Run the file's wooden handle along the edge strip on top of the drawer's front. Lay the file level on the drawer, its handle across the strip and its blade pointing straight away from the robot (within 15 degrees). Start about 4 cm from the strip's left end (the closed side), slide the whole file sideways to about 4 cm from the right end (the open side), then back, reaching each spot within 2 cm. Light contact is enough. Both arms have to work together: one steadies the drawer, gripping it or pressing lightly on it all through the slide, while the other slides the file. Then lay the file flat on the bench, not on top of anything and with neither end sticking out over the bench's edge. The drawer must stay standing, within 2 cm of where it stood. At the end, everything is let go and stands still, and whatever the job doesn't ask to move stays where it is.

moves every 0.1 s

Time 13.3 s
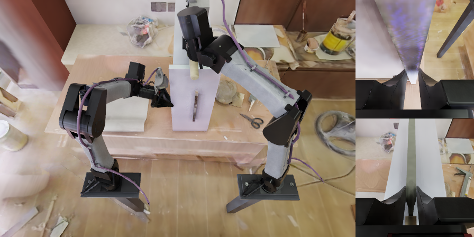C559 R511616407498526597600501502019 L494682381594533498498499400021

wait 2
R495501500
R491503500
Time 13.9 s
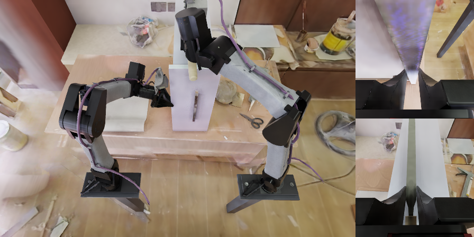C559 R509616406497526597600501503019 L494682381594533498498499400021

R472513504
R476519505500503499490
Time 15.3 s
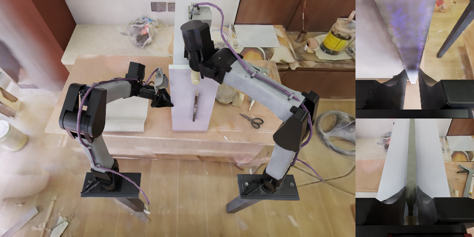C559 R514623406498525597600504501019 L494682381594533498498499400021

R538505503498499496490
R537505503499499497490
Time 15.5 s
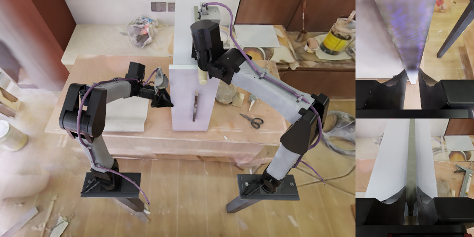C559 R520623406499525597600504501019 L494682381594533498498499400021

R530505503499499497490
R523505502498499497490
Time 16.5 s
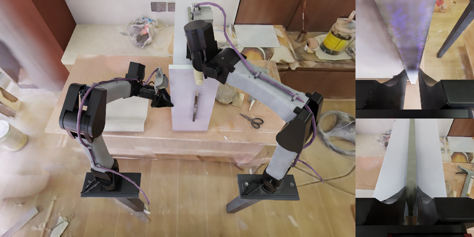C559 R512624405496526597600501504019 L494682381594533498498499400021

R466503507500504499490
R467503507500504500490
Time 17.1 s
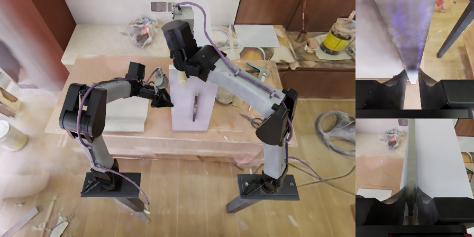C559 R501624406496526596600500504019 L494682381594533498498499400021

R498503506501503500490
R498503506500503500490
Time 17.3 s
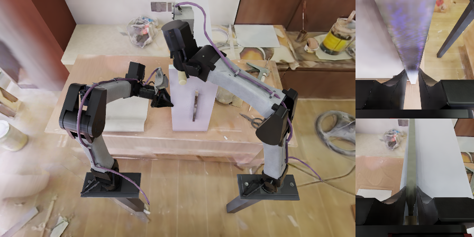C559 R501624406496526597600501504019 L494682381594533498498499400021

R498504506
R498504506
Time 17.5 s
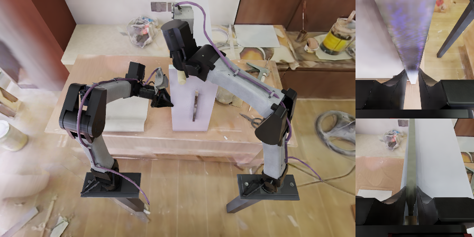C559 R501623406497526597600501503019 L494682381594533498498499400021

R499504505
R500503503
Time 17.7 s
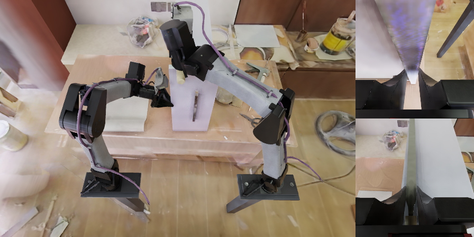C559 R500624407498526597600501502019 L494682381594533498498499400021

R500503502
R500503502
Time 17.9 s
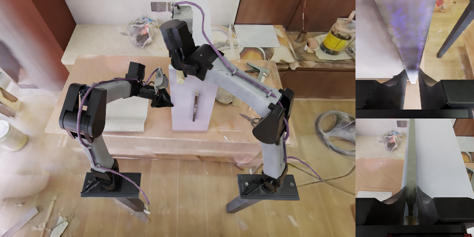C559 R500624407498525597600501501019 L494682381594533498498499400021

R500503501
R500503501
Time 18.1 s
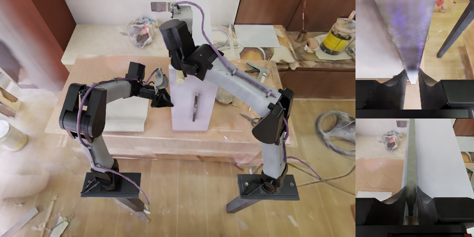C559 R500624407499525597600501501019 L494682381594533498498499400021

R500503501
R500503500
R499503500
R499503500
R500503500
R500503500
R499503500
R501496500
R502490500
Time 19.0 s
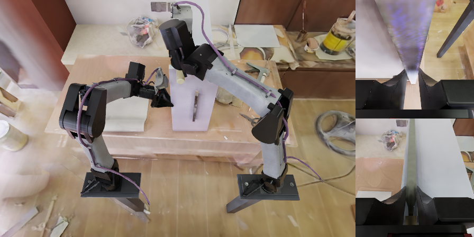C559 R500624407499526596600500501019 L494682381594533498498499400021

R513480500
R524472499
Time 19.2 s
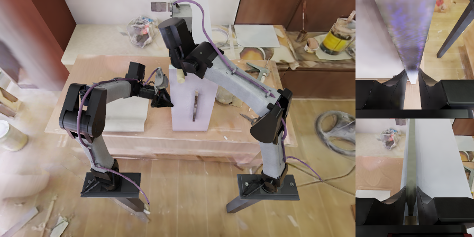C559 R501623407499527596600499501019 L494682381594533498498499400021

R547470499
R570468498503500502490
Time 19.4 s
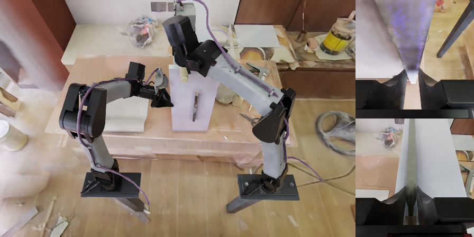C559 R503623408499529596600499501019 L494682381594533498498499400021

R588465494503500502490
R591462492504499502490
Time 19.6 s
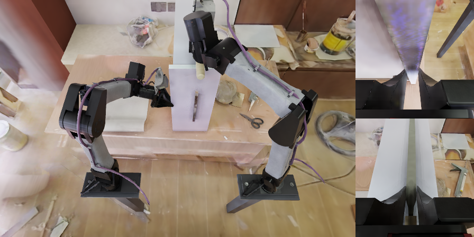C559 R522621409503530595600499497019 L494682381594533498498499400021

R585468489504496503490
R579477489504494502490
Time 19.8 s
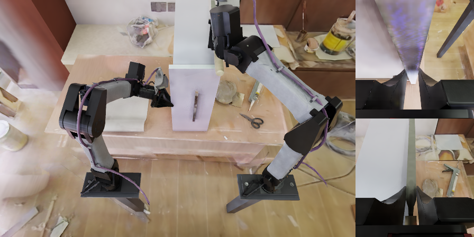C559 R537617409505528596600500495019 L494682381594533498498499400021

R563507492503493501490
R547531495502491501490
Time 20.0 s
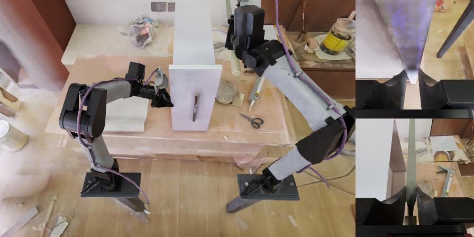C559 R550619409506526596600502493019 L494682381594533498498499400021

R523556496499490499490
R506569498497489499490
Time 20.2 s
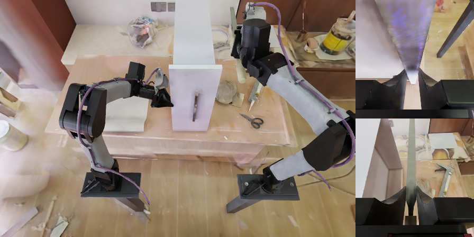C559 R555631410505528596600502494019 L494682381594533498498499400021

R496570499498490499490
R496567499500491500490
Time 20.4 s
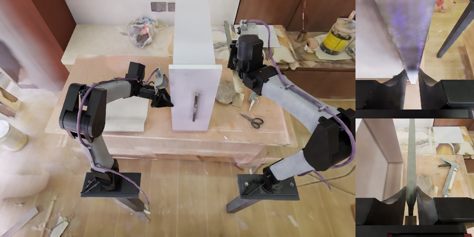C559 R554642411501530595600502498019 L494682381594533498498499400021

R499565501501493500490
R501571503499494499490
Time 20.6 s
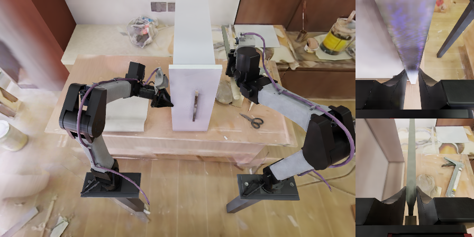C559 R554655412499527596600504500019 L494682381594533498498499400021

R501580503497495498490
R500582503496495498490
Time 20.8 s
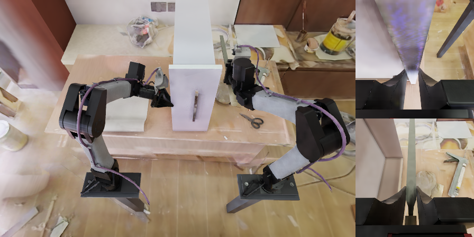C559 R554665413499527596600503500019 L494682381594533498498499400021

R498580503496494498490
R496577504497494498490
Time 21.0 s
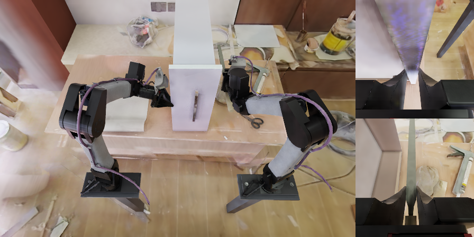C559 R554683415498529596600503501019 L494682381594533498498499400021

R494576504497494499490
R492576504497495498490
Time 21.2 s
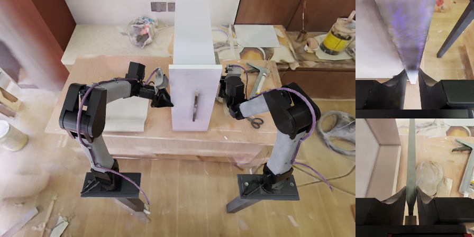C559 R553696417497530595600503502019 L494682381594533498498499400021

R491577504497495499490
R489575505498495499490
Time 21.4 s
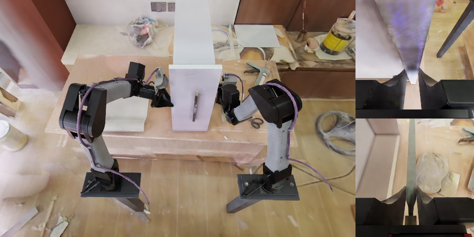C559 R553711417497533594600502503019 L494682381594533498498499400021

R485567507499495499490
R482556512501495500490
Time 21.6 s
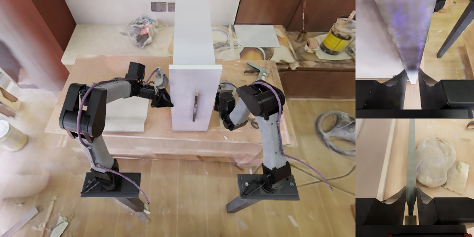C559 R552726417497536593600501503019 L494682381594533498498499400021

R483536513503495501490
R484523511503495502490
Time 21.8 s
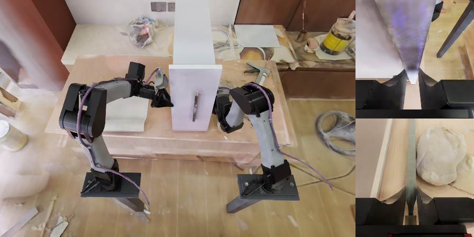C559 R551734418497536593600501503019 L494682381594533498498499400021

R486512508504496502490
R487511505503496501490
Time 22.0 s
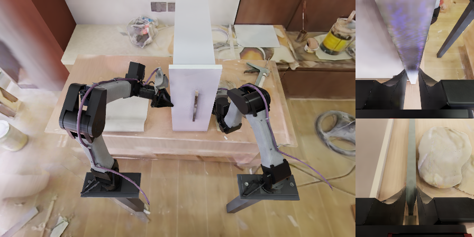C559 R550736420496534594600502503019 L494682381594533498498499400021

R489513501501496501490
R491514499500496500490
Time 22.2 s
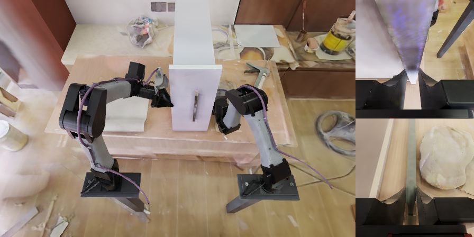C559 R549738421496533594600502503019 L494682381594533498498499400021

R492510497499496500490
R493506496499496500490
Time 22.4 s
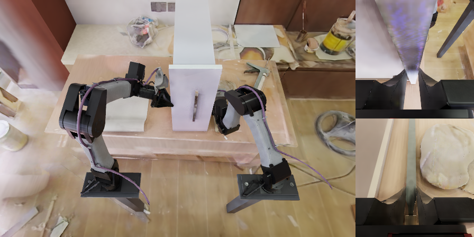C559 R549739421496533594600502503019 L494682381594533498498499400021

R493503496499496500490
R493503496499496500490
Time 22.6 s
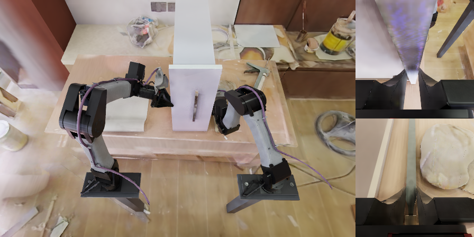C559 R549739421496533594600502503019 L494682381594533498498499400021

R493503496499496500490
R493503496499496500490
R493503496499496500490
R494503496499496500490
R495502497499496500490
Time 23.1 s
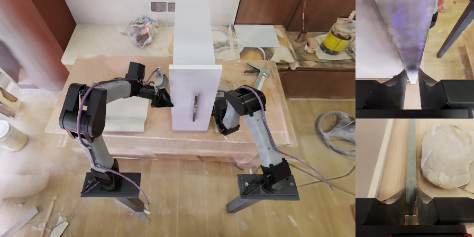C559 R549740421496533594600502504019 L494682381594533498498499400021

R496501497499497500490
R497501498
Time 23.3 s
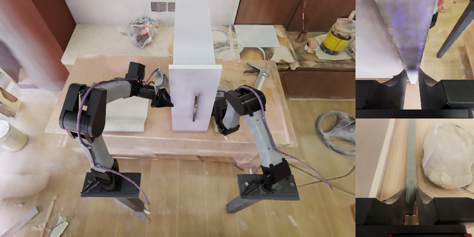C559 R548740421494533594600502505019 L494682381594533498498499400021

R498501498
R499501498
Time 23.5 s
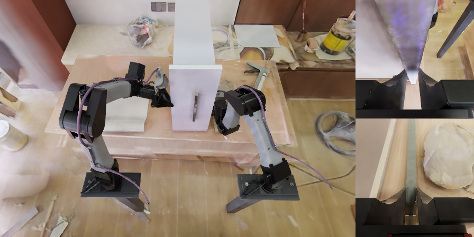C559 R548740421493533594600503506019 L494682381594533498498499400021

R500501498
hold
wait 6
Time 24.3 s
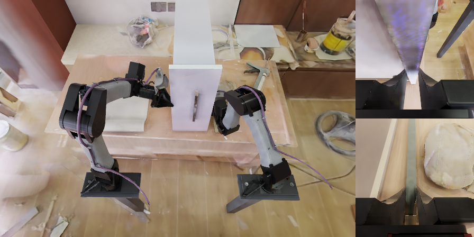C559 R548740421493533594600503507019 L494682381594533498498499400021

R501500499500500499526 L500500500500500500532
R501500499500500499526 L500500500500500500532
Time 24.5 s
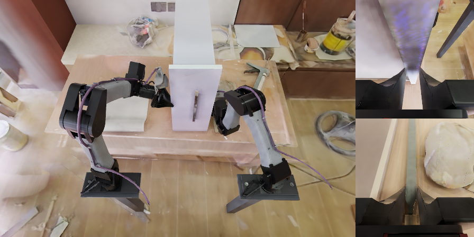C559 R547740420492533594600502508033 L494682381594533498499498400038

R501500500500500499521 L500500499500500500527
R504498503 L499503497
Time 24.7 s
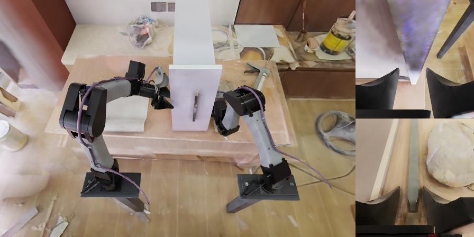C559 R547741419491534594600502509044 L494681381594533498499498400051

R505493504 L496502497
R505489504 L494502497
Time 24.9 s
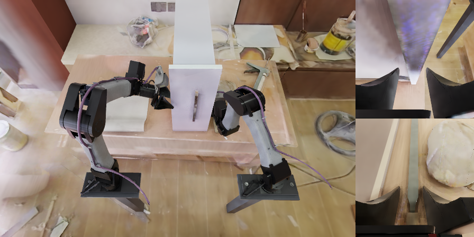C559 R547741419491534594600502509044 L494681381594533498499497400051

R506477501 L487498497
R508465500 L480495499
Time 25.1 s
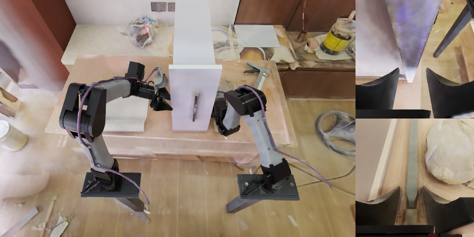C559 R547741418492536593600501509044 L493682380594534497499494400051

R512449497503502501500 L472488504505501499500
R516436497506502502500 L469483506508502498500
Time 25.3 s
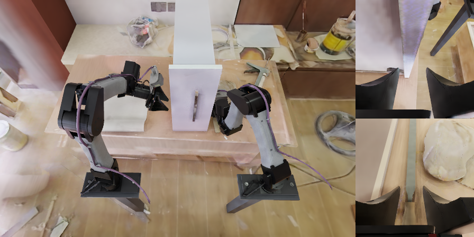C559 R549734415492538592600500509044 L487681379593536497501488401051

R519438496506502503500 L471482508511503497500
R519446496505502502500 L475486508513503497500
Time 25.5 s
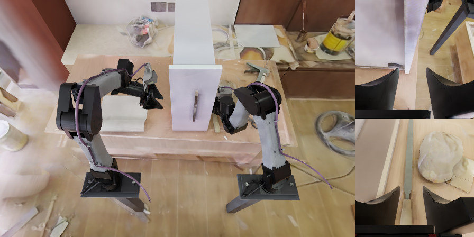C559 R551727413492536593600501509044 L483679379593536497501488401051

R515462498504502501500 L483491507512503497500
R511470500504501501500 L488494505510503497500
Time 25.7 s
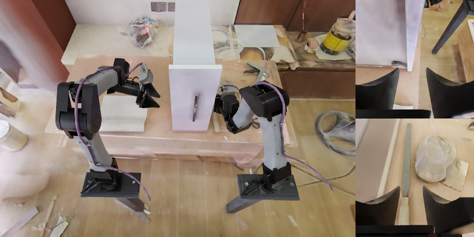C559 R553721412492536593600501508044 L479677380594535498500493400051

R508480503503501501500 L494496504508503498500
R506484505503501501500 L497497504507502498500
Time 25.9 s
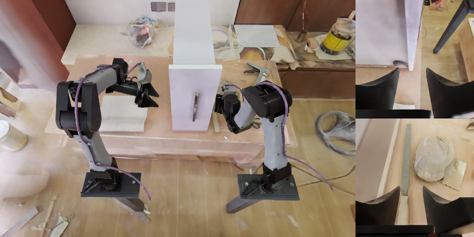C559 R554720411491536593600501509044 L478677380594535497499494400051

R504486507504502501500 L499498503505501498500
R504486506504502501500 L499498501504501498500
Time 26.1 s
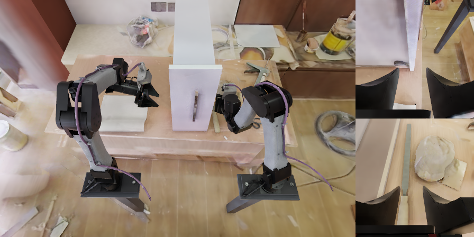C559 R554720411491536593600501509044 L478677381594535497499496400051

R505486507504502501500 L498498500503501498500
R505486507504502501500 L498498500502501498500
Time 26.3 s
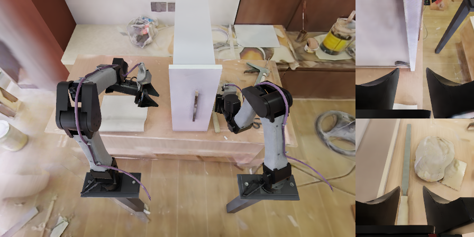C559 R554719411491536593600501509044 L478677381594534498498498400051

R504487506503502501500 L499498501
R503490505503502501500
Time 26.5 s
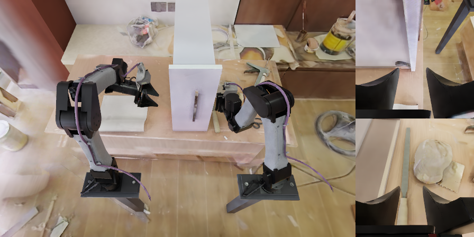C559 R555717412492534594600502508044 L478676381594534498498499400051

R501494503
R501498502
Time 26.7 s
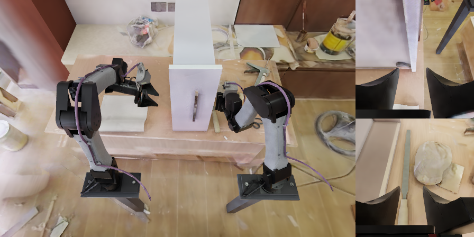C559 R555717412492534594600502508044 L478676381594533497498499400051

hold
hold
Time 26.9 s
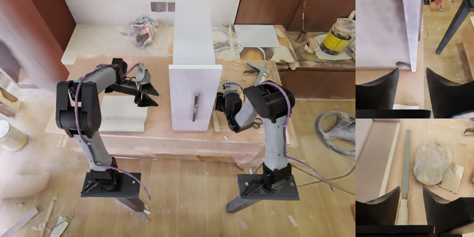C559 R555717412492534594600502508044 L478676381594533497498499400051

hold
hold
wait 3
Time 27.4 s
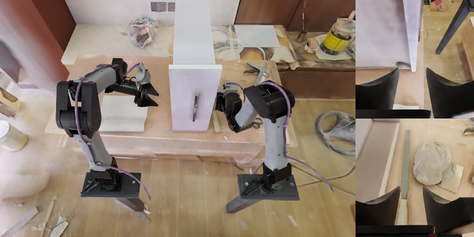C559 R555717412492533594600502508044 L478676381594533497498499400051

hold
hold
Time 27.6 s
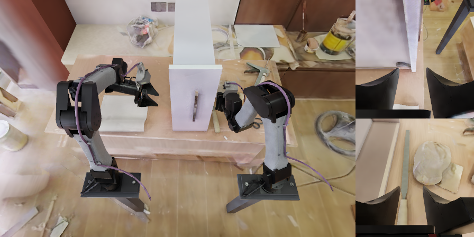C559 R555717412492533594600502508044 L478676381594533497498499400051

hold
hold
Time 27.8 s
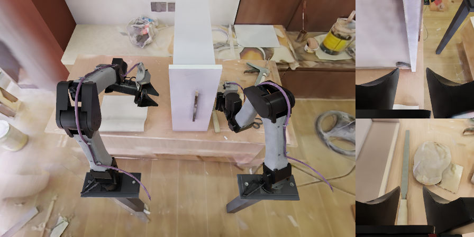C559 R555716412492533594600502507044 L478676381594533497498499400051

hold
hold
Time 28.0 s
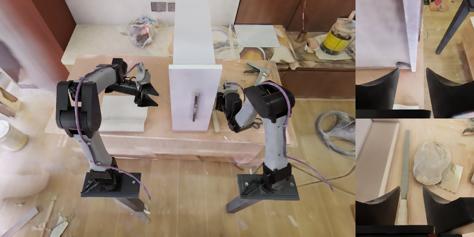C559 R555716412492533594600502507044 L478676381594533497498499400051

done
